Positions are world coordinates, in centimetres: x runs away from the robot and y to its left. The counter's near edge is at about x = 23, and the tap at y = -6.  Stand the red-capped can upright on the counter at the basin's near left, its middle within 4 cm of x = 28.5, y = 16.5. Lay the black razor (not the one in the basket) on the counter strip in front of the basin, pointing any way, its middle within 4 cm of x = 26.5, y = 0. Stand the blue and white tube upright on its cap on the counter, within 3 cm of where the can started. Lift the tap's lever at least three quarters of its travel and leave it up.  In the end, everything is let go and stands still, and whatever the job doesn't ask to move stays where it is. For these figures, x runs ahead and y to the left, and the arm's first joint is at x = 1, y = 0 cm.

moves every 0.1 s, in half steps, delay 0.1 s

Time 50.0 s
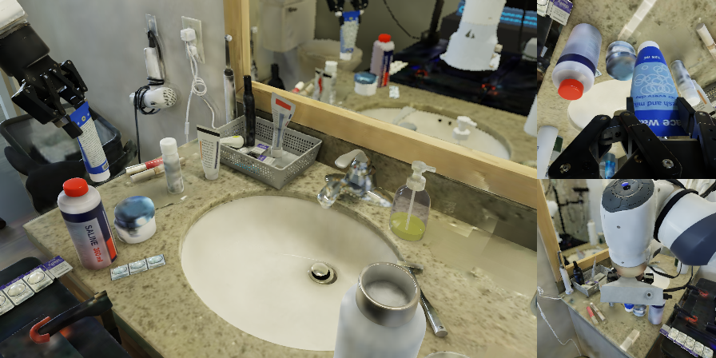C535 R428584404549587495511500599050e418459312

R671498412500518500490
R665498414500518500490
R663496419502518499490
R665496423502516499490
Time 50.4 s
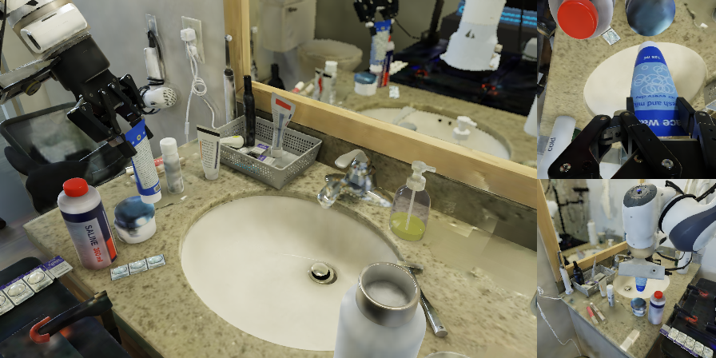C535 R454586390548587487524501597050e417457303

R668496424501516497490
R669498423501516497490
R668498426501516497490
R668500426501516497490
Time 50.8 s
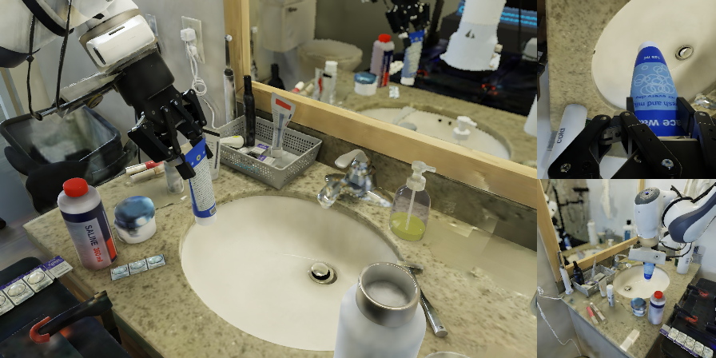C535 R479587378546587482535501594050e419457301

R669502428500516500490
R668506430500516500490
R672510433498516501490
R677510440497516499490
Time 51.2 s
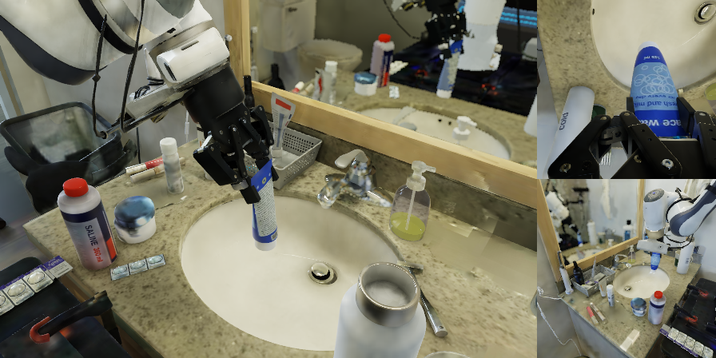C535 R503588364544587478546499589050e424457301

R682512442497516499490
R686514442497516499490
R690516440496516502490
R692518440496516502490
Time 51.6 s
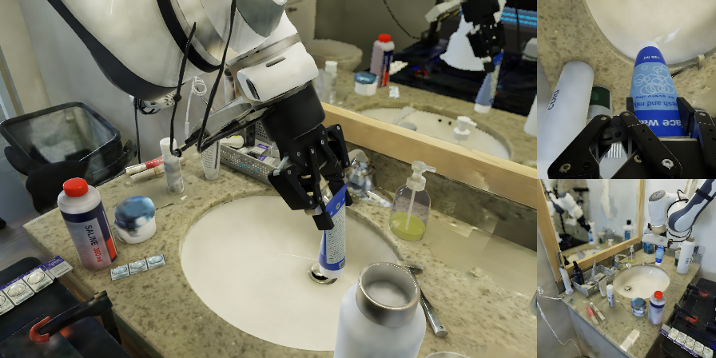C535 R527589352541587474556499583050e435458304

R695518441496516500490
R695520441496518500490
R685532443496516500490
R675544447498516501490
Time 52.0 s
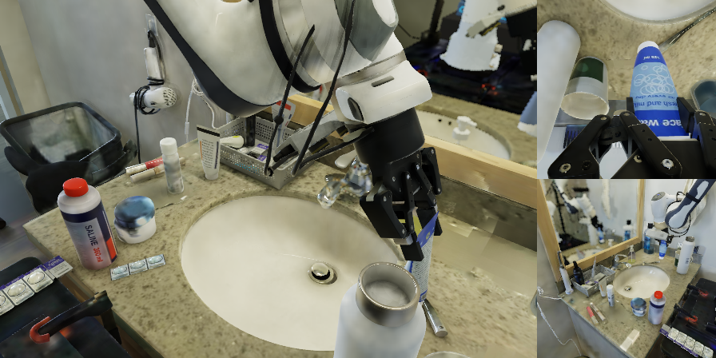C535 R552590340538587469565499576050e449462308

R641566462498510501490
R611584473
R576582489
R554570498
